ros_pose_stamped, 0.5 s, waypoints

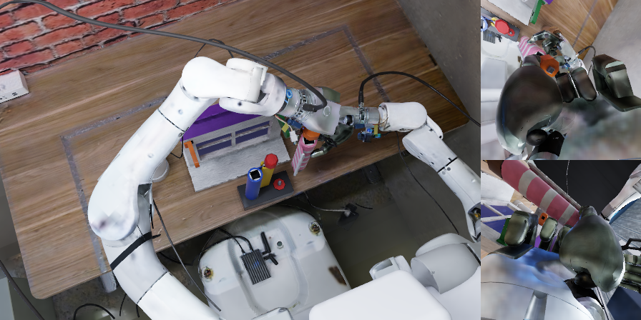R 363 -128 320, -46 87 18, -88 -48 7, 34, tips 42 -140 240, 41 -189 243, 32 -140 150, 53 -143 142, 67 -149 120. L 374 -125 435, 15 -5 -99, -27 -96 1, 39, tips -9 142 240, -8 193 238, 4 149 142, 22 153 132, 41 163 118. Camera 101 162 1357, 28 -12 -95, -39 -92 0
right_pose: {position: {x: 0.3626, y: -0.1276, z: 0.3196}, orientation: {x: -0.538, y: 0.350, z: 0.671, w: 0.371}}
right_gripper: {position: 0.0341}
right_thumb: {thumb_x: 0.0419, thumb_y: -0.1400, thumb_z: 0.2398}
right_index: {index_x: 0.0410, index_y: -0.1886, index_z: 0.2426}
right_middle: {middle_x: 0.0316, middle_y: -0.1400, middle_z: 0.1498}
right_ring: {ring_x: 0.0532, ring_y: -0.1434, ring_z: 0.1424}
right_little: {little_x: 0.0670, little_y: -0.1490, little_z: 0.1196}
left_pose: {position: {x: 0.3740, y: -0.1247, z: 0.4354}, orientation: {x: 0.988, y: -0.133, z: 0.077, w: 0.014}}
left_gripper: {position: 0.0391}
left_thumb: {thumb_x: -0.0089, thumb_y: 0.1418, thumb_z: 0.2395}
left_index: {index_x: -0.0084, index_y: 0.1932, index_z: 0.2378}
left_middle: {middle_x: 0.0041, middle_y: 0.1494, middle_z: 0.1423}
left_ring: {ring_x: 0.0220, ring_y: 0.1532, ring_z: 0.1321}
left_little: {little_x: 0.0407, little_y: 0.1625, little_z: 0.1183}

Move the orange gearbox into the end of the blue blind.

right_pose: {position: {x: 0.3625, y: -0.1274, z: 0.3199}, orientation: {x: -0.538, y: 0.351, z: 0.671, w: 0.371}}
right_gripper: {position: 0.0000}
right_thumb: {thumb_x: 0.0420, thumb_y: -0.1399, thumb_z: 0.2398}
right_index: {index_x: 0.0412, index_y: -0.1879, index_z: 0.2425}
right_middle: {middle_x: 0.0316, middle_y: -0.1401, middle_z: 0.1498}
left_pose: {position: {x: 0.3869, y: -0.0668, z: 0.4356}, orientation: {x: 0.990, y: -0.098, z: 0.097, w: -0.014}}
left_gripper: {position: 0.0000}
